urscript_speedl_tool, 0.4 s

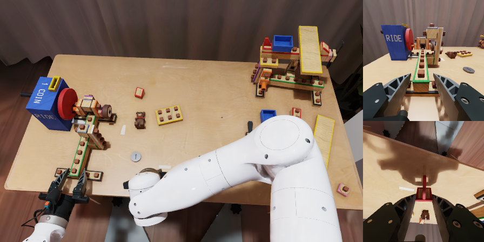R -104 789 225, -11 87 49, -98 0 -22, 30. L -350 788 226, 7 26 96, 100 0 -7, 49. Camera 829, 0 88 47, 100 0 0

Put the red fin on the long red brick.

speedl(in_tool([-0.035, -0.102, -0.018, -0.27, 0.26, 0.56]), a=5) # right
rq_move(254) # right
speedl(in_tool([0.000, 0.000, 0.000, 0.00, 0.00, 0.00]), a=5) # left
rq_move(98) # left
